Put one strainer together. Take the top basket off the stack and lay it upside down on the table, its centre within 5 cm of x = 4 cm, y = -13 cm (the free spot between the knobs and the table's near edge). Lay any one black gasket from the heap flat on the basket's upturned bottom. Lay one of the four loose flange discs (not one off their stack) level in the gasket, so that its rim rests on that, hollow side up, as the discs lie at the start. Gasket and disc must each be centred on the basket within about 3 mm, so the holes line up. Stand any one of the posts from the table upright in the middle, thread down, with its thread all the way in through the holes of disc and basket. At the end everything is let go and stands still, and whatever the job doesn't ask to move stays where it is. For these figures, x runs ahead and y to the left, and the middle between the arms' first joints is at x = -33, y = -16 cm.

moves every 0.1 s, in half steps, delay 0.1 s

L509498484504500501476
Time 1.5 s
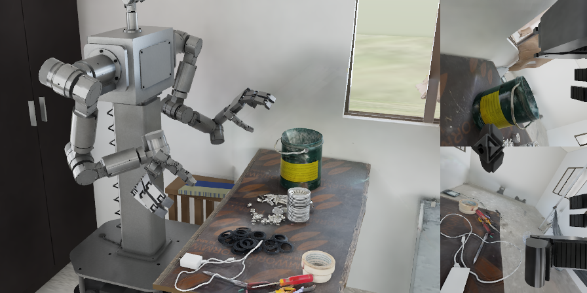C520 R472659593588534467543473586124e391660644 L543661794570566471562425478129e459657797

L522492467512500498476
L540488435521502499500
L555486410528502501500e487490477
L561484397532502501500e491488474
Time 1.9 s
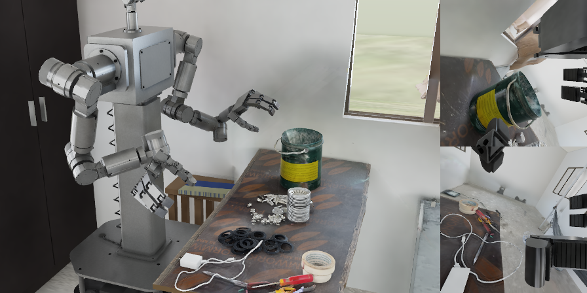C520 R472659593588534467543473586124e391660644 L550661784569569479562428469104e459656793

L563486390535504502500
L563486386534504500500
L559490385534502500500
L549500382536502500500
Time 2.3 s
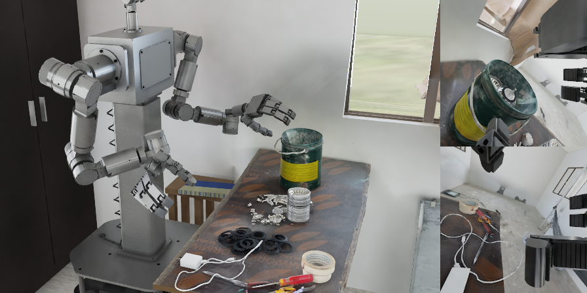C520 R472659593588534467543473586124e391660644 L562660760566575496563441449104e460651785

L542504381536504500500
L533514380534504500500
L527520380534502500500
L519526381532502501500
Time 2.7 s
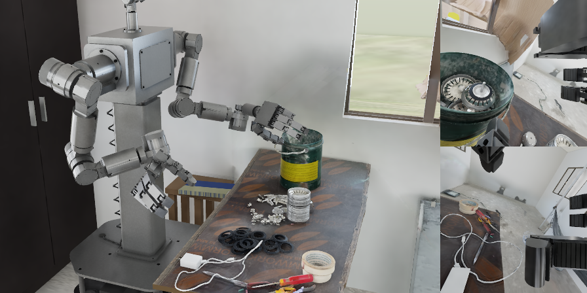C520 R472659593588534467543473586124e391660644 L570664734566574514562458434104e463644775

L513530383532502499500e509476478
L509536382532502499500e515480484
L509534384533502499500
L511536394530502500500
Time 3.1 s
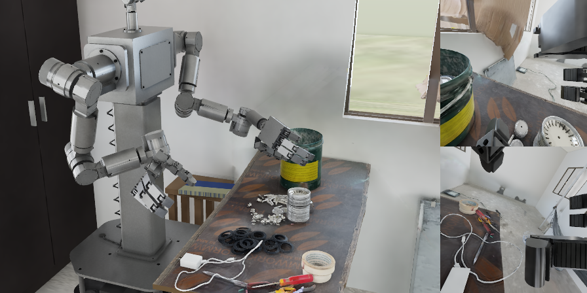C520 R472659593588534467543473586124e391660644 L572675708565570531561478424104e466638769

L510538403525502499500e555470487
L513544436514500497500e557486505
L517550471505500496500
L513540489
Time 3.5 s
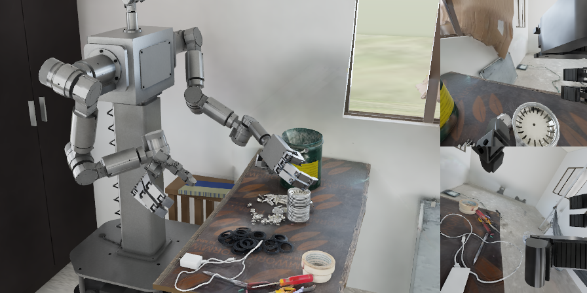C520 R472659593588534467543473586124e391660644 L572686689566564539559489420104e476632765

L513522495
L510508499
L509496501
L507492502
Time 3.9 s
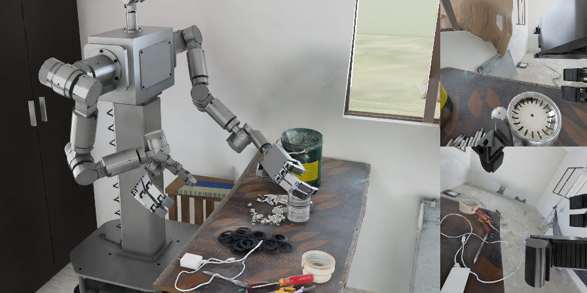C520 R472659593588534467543473586124e391660644 L573692688565565539559490420104e482630766

L507492502
L506492500
L507492502
L503496503
L503496501
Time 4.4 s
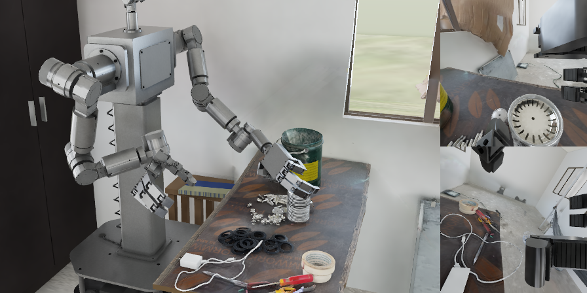C520 R472659593588534467543473586124e391660644 L574691688565564540559489420104e482630766

hold
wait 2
L503510501
L503520501501498497500
L503520503
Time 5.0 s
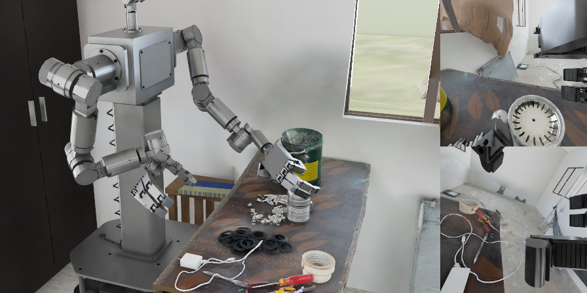C520 R472659593588534467543473586124e391660644 L574692688567563540559489420104e483629766

L503520501
L504510501
hold
hold
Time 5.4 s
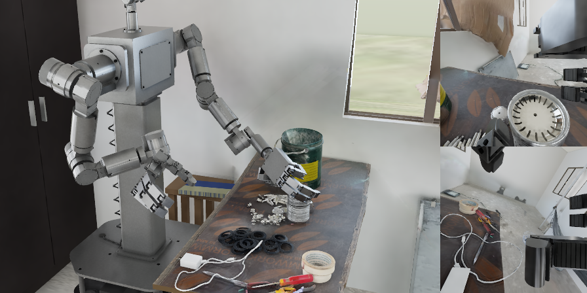C520 R472659593588534467543473586124e391660644 L574695688566563541560489420104e487627766

hold
hold
L503500503500498500488
L506500504500498500488
L503500503500500500494
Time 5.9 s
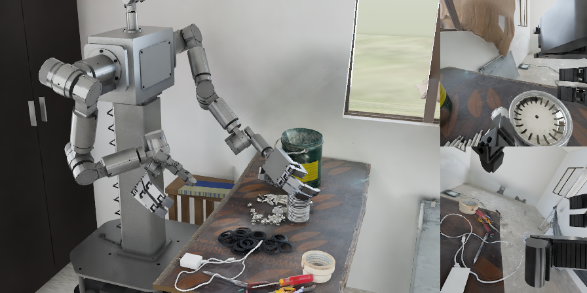C520 R472659593588534467543473586124e391660644 L575695689566563541560489421090e487627766

L500500500500500500491
L500500500500500500489
L500500500500500500487
hold
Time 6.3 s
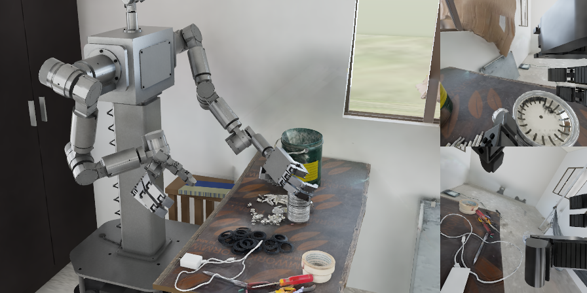C520 R472659593588534467543473586124e391660644 L576695689566563541561489421072e487627766

hold
L500490500
L500480500
L498470501
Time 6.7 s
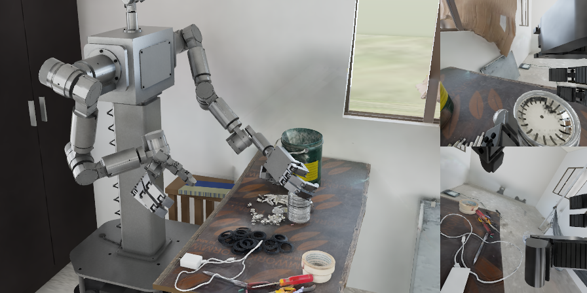C520 R472659593588534467543473586124e391660644 L576694690565563542561489422071e486628766

L495464504
L495472504
L496480501e488518513
L498490501e498512513
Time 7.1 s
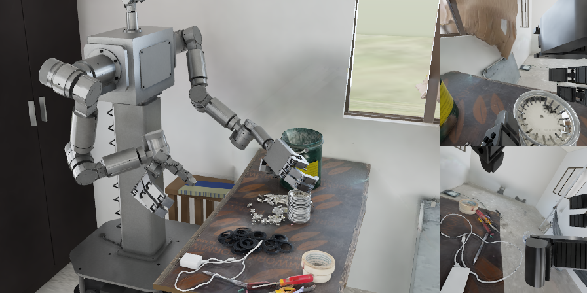C520 R472659593588534467543473586124e391660644 L575687690565563542561489421071e480631767

hold
hold
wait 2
R511504517506490500483 L492480503
R521506535513480500483 L483460506
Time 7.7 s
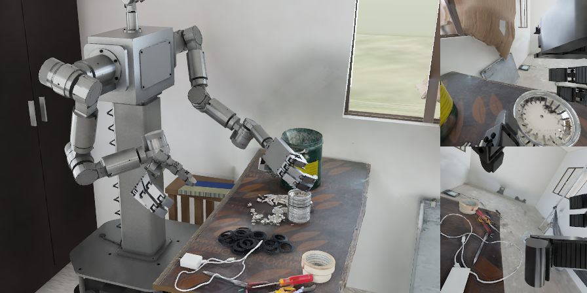C520 R472659594588535469541472587114e391660644 L575685690565563542561489421071e478633768

R537512563526466501500 L461444503486504509500
R553516587535452502500e457496516 L439432496472508523500
R559518598539446501500e457496511 L434452488459510534500
R561520604540444500500 L431470480447512540500e486522520
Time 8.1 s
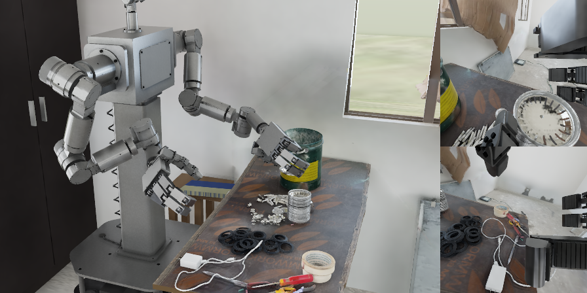C520 R481662609592539504516454587105e384659645 L565673690557577528560484422071e470636768

R561518604540442500500 L432474477443512544500e492524524
R561518604540442500500 L436474481445510543500
R562518603540444500500e505502473 L436472481445510543500
R562516601540444500500e522504460 L437474478447512542500
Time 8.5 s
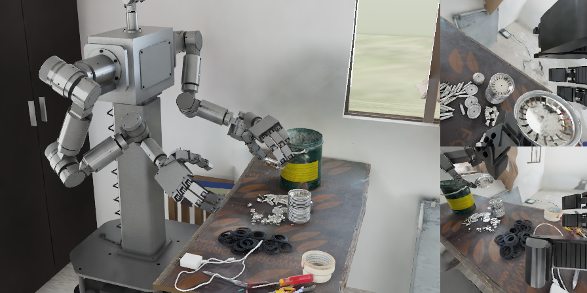C520 R494667632578531554482429568105e382660638 L550667685529595488561472426071e467639770

R562516603542444500500 L447478483455510535500
R562516603540442500500 L457480486463506528500e496506508
R561506593532456501500 L469486490474504522500e499508509
R558494579522470501500 L478490493480504516500
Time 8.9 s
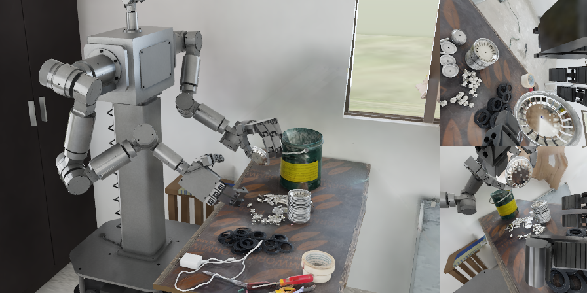C520 R508670654549509587461413531105e391660626 L539662681503590456565465432071e465640770

R553484564511484500500 L490494497490502508500
R547478547504494499500
R536482534
R526488525
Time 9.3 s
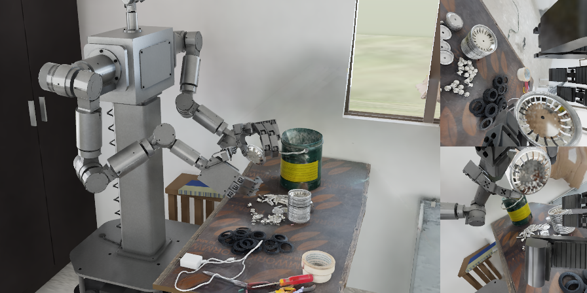C520 R519667667539502592458412520105e404658625 L536661681497587451566465433071e465640771

R511494513 Le501508510
R501498504 Le501508510
hold
hold
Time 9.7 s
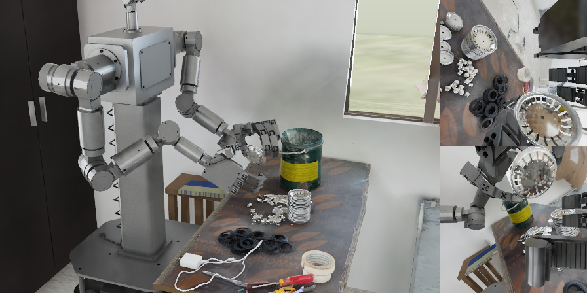C520 R521666669539501592457412519105e407658627 L537662681497587451566465433071e465641772

hold
hold
hold
hold
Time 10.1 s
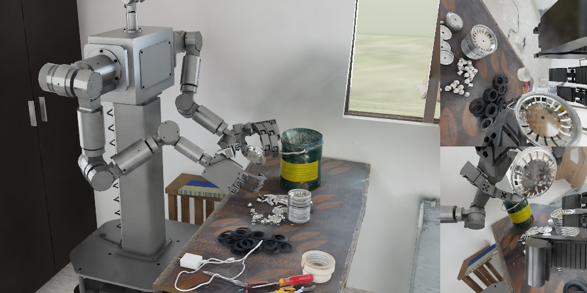C520 R521666669539501592457412519105e408658628 L536661681497587451566465433071e465641772

hold
R511494507499502503500
R521490516
R525486523501502502500
R526486525499504503500
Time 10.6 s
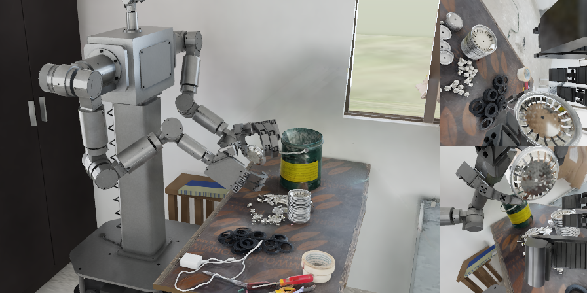C520 R524665671540503592459411520105e411657630 L536661681497587451566465433071e465641772

R522488520
R516490515
R509494507
R503498503
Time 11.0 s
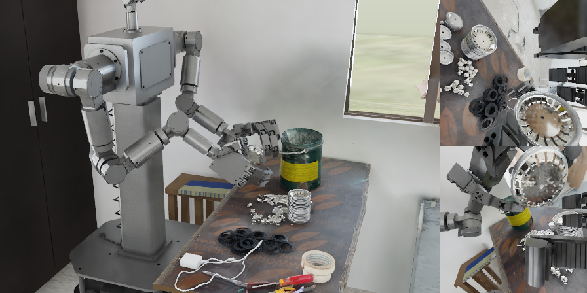C520 R528662675541504591460411522105e416656635 L536661681497587451566465433071e465641772

hold
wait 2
R500498500497498503493
R503496501494498506493
R503496501497500503486
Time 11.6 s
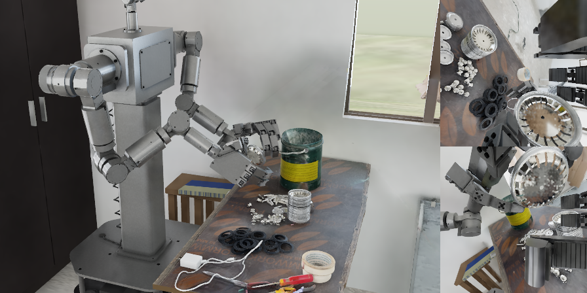C520 R528662675540506591461411523098e417655635 L536661681497587451566465433071e465641772

R500498500498500501485
R500500500498498501486
R500500500498498501483
Le504508511
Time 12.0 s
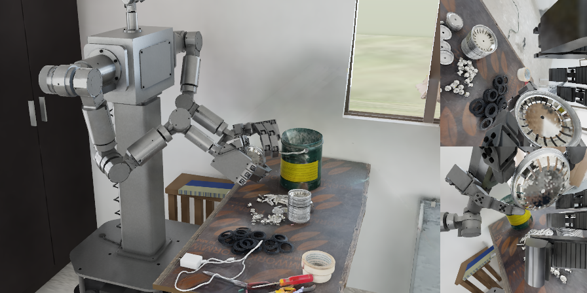C520 R528661676540507591462411523069e418655635 L537662681497587451566465433071e465641772

Le504508511
L500500500500500500520
L500500500500500500520
L500500500500500500524
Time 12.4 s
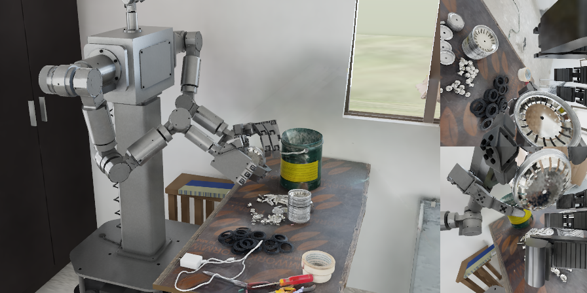C520 R528662676539508592462411524067e419655635 L537662681497587451566465433083e466642773

L501500502500500500520
L514496514500500500508
L528490526
R487506488 L538494552506498504495
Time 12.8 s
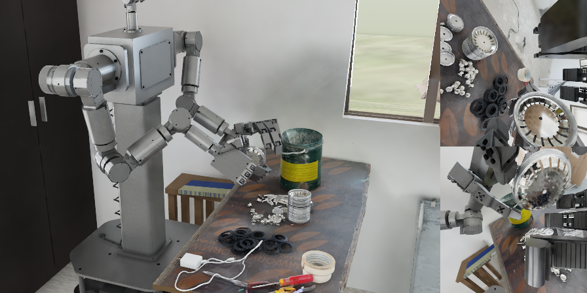C520 R528662676539508592462411524067e418655634 L538661682496587451566465433103e466643774

R473510473 L541500572513494508495
R470520481481486494500 L529528592530486519500
R472530493460472489500 L513552608541482530500
R479532501450466486500 L502574599545482531500
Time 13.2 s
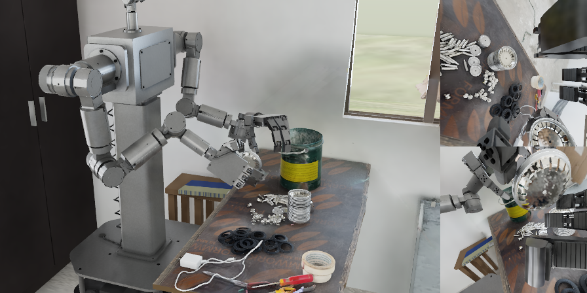C520 R523666672533517593458415531067e415656628 L545663700487592464573485434099e465647780

R486530509446464485500 L493590581548482532500
R487530511445462484500 L489586559539484526500
R487530511445462484500 L489576540531486521500
R488530513443462484500e498496482 L490552525522492515500
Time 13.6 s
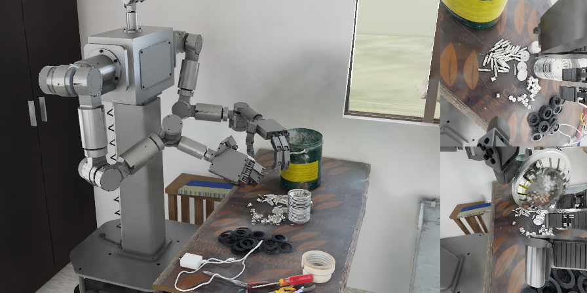C520 R519672674511552585438437546067e415654616 L544681716468594491580522445099e460650785

R488530515443462484500e495500491 L493532517514496510500
R487532522448462485500 L498516507506498504500
R485534522446462485500
R487536524445462484500e507496495
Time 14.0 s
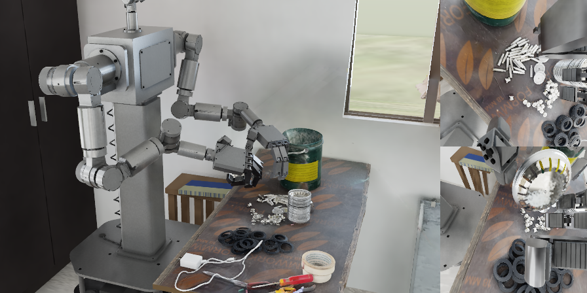C520 R516680678497583556417466545067e416653612 L543688719462593499580532450099e459650784

R489536527445462484500e503502508
R487538534448462485500
R488540536448462485500
R487540534445462484500
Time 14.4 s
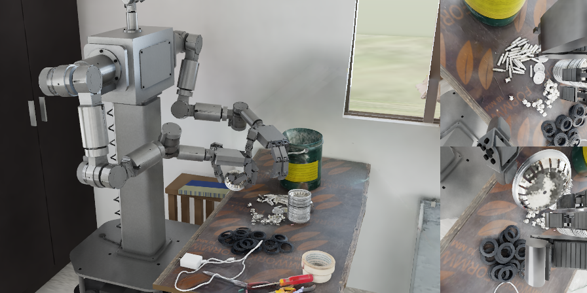C520 R513688684498599515404494527067e419652612 L543688719462593499581532450099e459650784

R484542538446462485500e490514538
R485542541448462487500
R484542544448462487500
R485556546455468488500e490512550
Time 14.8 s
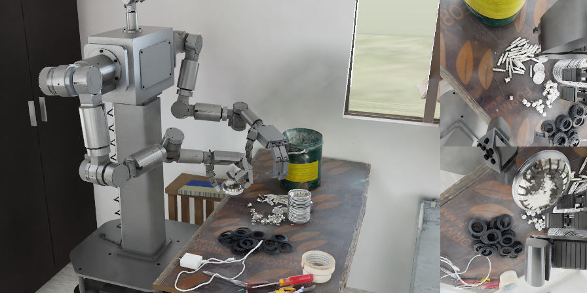C520 R511697691513595472401512495067e419653619 L543688719462593499581532450099e459650784

R485568552468474493500
R491568546483486495500
R495562540e457518581
R496546529e456514573
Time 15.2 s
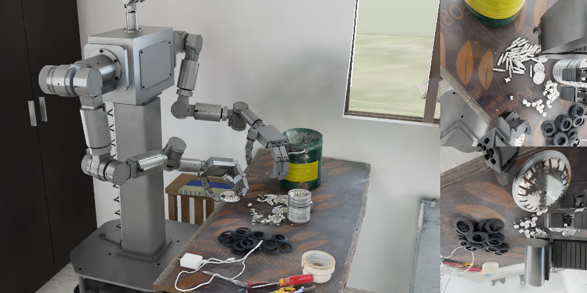C520 R509711701524587456404515477067e417655630 L543688719462593499581532450099e459650784

R494532524
R498514511
hold
hold
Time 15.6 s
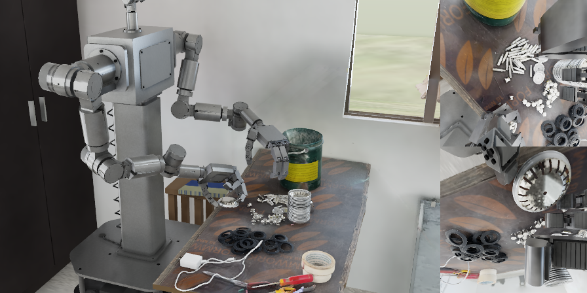C520 R508717704524586456404514477067e411657641 L543688719462593499581532450099e459650784

hold
R498508501
R494516500499502498500
R494514500
R494516500501500497500
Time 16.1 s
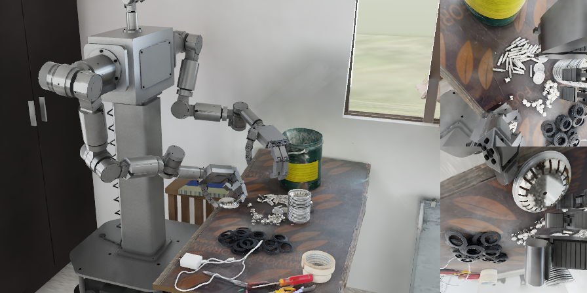C520 R508719704524586456404516478067e408657644 L543688719462593499581532450099e459650784

R497508499501500497521e478500527
R497500503500500500521
R499498503501500502519
R500496500500500500514
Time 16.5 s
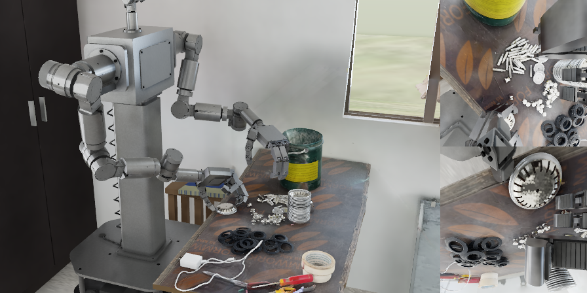C520 R506721705524587457404516478085e405657647 L543688719462593499581532450099e459650784

R501480497500500500506e510502475
R500464500
R506450470497506499478
R514442438493512498478
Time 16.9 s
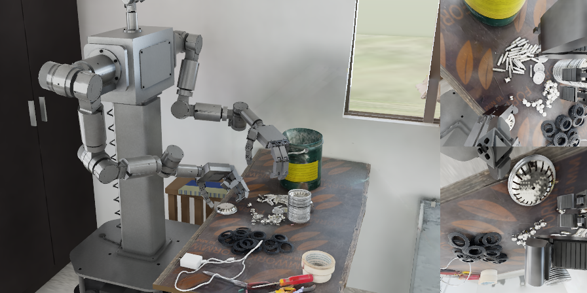C520 R506715704524587456404516478080e408658641 L543688719462593499581532450099e459650784

R519456410489518500506
R524468396487520498500
R527474391484520497500
R525478387484522497500e487502481
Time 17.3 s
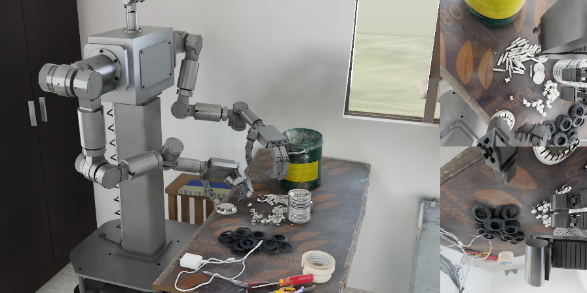C520 R510707688520583447402516488069e411658629 L543688719462593499581532450099e459650784

R527486386484522497500e481504490
R526496389487522498500
R526506389487522498500
R527510386484522497500
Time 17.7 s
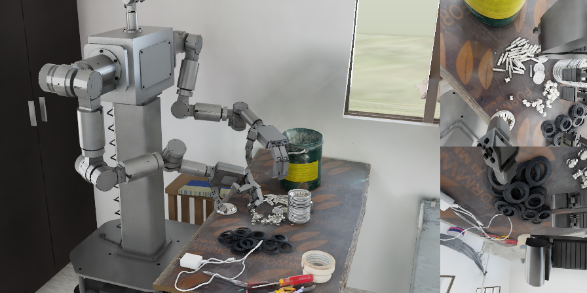C520 R518703660511574434402518504069e410657625 L543688719462593499581532450099e459650784

R527512391484520497500
R526516395486518497500
R519532427490514497500
R511548460494508500500
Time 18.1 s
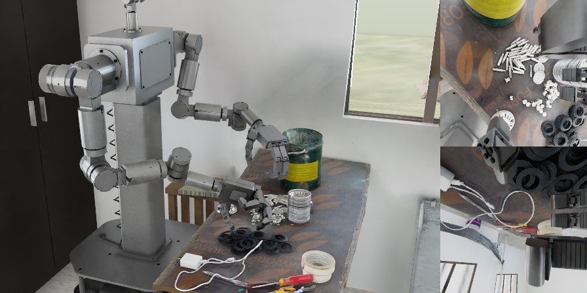C520 R523707636501567425404521517069e411657624 L543688719462593499581532450099e459650784

R505542485
R501530497
R500514500
hold
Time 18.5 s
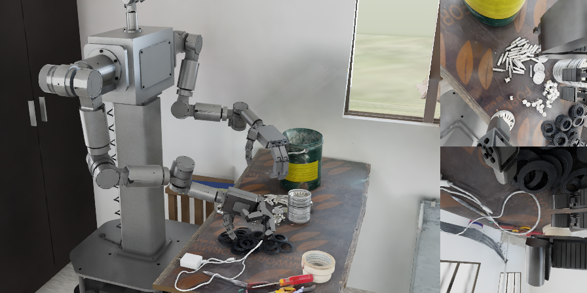C520 R525714633500565424404522519069e412657629 L543688719462593499581532450099e459650784

hold
hold
R500512500
R501522497
R501520497498498501500
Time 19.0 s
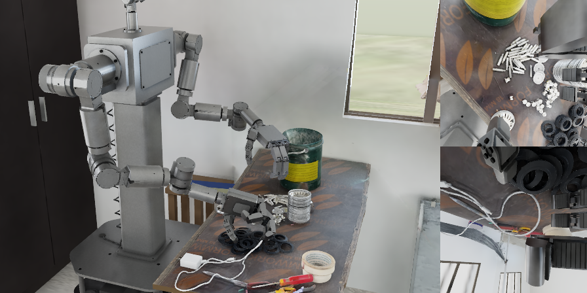C520 R525716632500565424404522519069e412657630 L543688719462593499581532450099e459650784

R501520497
R499512498499498503491
R500502500499500503491
R501502502502500499492
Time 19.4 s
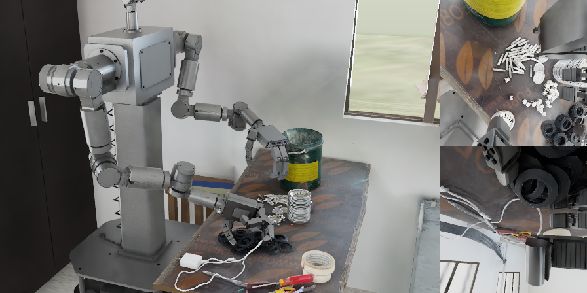C520 R524720632500564423404520518061e413657631 L543688719462593499581532450099e459650784

R500500500502500499493
R500500500500500500488
R500502500500500500489
hold
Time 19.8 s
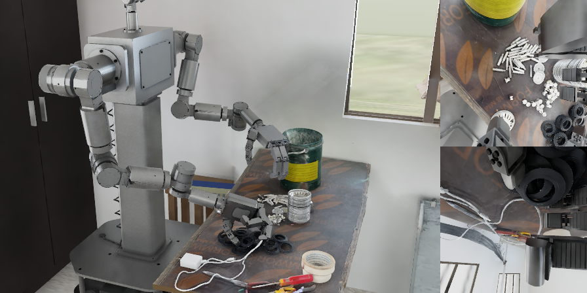C520 R524720632500565424404521518041e413656631 L543688719462593499581532450099e459650784

hold
R500480500
R500458500
R498462501
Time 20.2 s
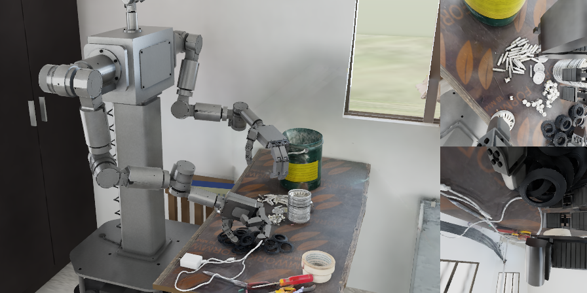C520 R524718632500564423404520517040e412657630 L543688719462593499581532450099e459650784

R498468501
R498484501
hold
hold
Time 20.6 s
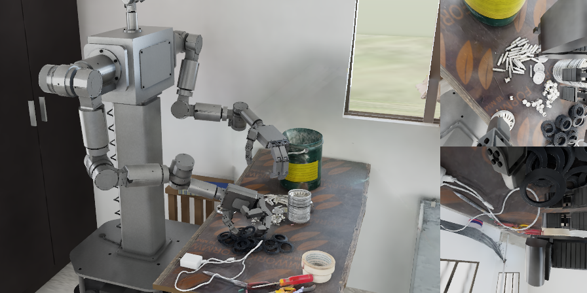C520 R524711633500565424404520517040e411657626 L543688719462593499581532450099e459650784

hold
hold
R501516497
R503532497
R503534497497502499500
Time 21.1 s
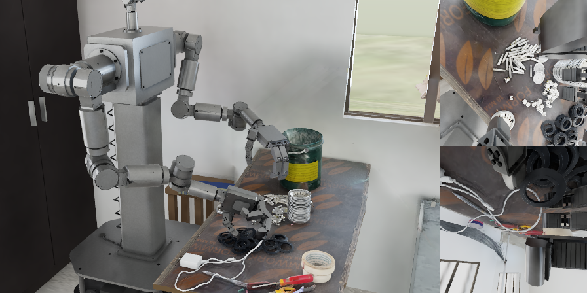C520 R524714632499565424404520518040e412657627 L543688719462593499581532450099e459650784

R503530497
R504514499497500499518
R502500499498500501518
R501500502500500500516
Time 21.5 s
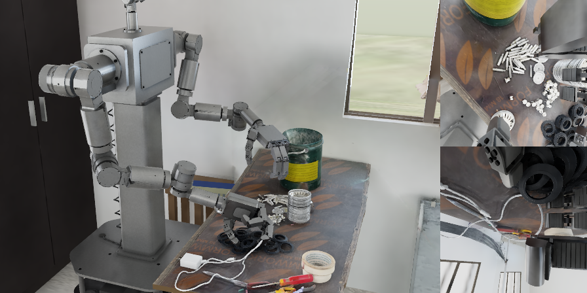C520 R525719631499564423404521519052e413656632 L543688719462593499581532450099e459650784

R501502502502500499511
R500500500498498501511
R500500500500500500508
hold
